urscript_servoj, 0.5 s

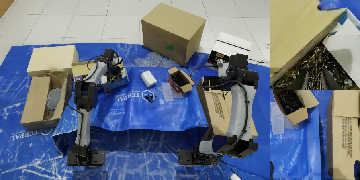R joints -14 78 99 -83 -6 -11, 282 -360 304, 48 -1 -88, -3 -100 -1, 98. L joints -12 135 118 -46 7 14, 552 166 75, 42 -22 -88, -46 -89 -1, 17. Camera -185 32 988, 54 0 -84, 0 -100 -1
servoj([-0.2380, 1.3579, 1.7313, -1.4500, -0.1105, -0.1867]) # right
rq_move(0) # right
servoj([-0.2148, 2.3496, 2.0665, -0.8003, 0.1210, 0.2358]) # left
rq_move(211) # left

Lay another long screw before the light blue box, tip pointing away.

servoj([-0.2192, 2.3716, 2.0683, -0.7860, 0.1333, 0.2382]) # left
rq_move(209) # left
